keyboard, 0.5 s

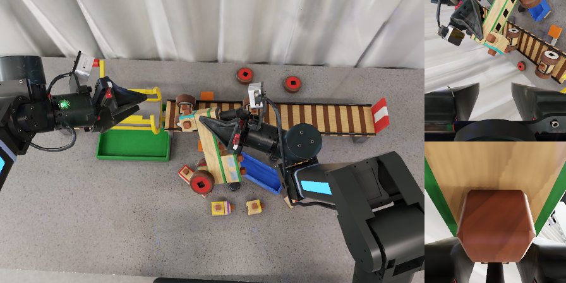R -17 572 251, -94 -9 33, -17 -71 -68, 31. L -145 524 258, 80 48 36, -50 86 -4, 46. Camera 845, -1 94 33, 100 1 0

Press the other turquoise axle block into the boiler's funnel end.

R> a31 r3 w12 k19 e2 j8 x31 L> a6 f4 s11 i1 q6 l9
